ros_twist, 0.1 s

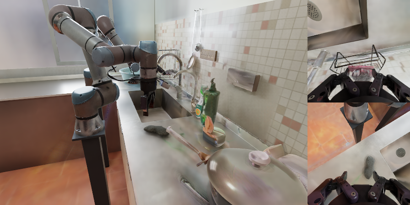R 303 -444 356, 0 0 -100, 53 85 0, 87. L 647 298 371, 78 -13 -62, 21 98 5, 78. Camera 130 -1134 701, 25 89 -38, 96 -28 0

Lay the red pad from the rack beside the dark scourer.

right_twist: {linear: {x: 0.000, y: 0.000, z: 0.000}, angular: {x: 0.00, y: 0.00, z: 0.00}}
right_gripper: {position: 0.088}
left_twist: {linear: {x: -0.021, y: -0.003, z: 0.000}, angular: {x: 0.00, y: 0.42, z: 0.00}}
left_gripper: {position: 0.038}
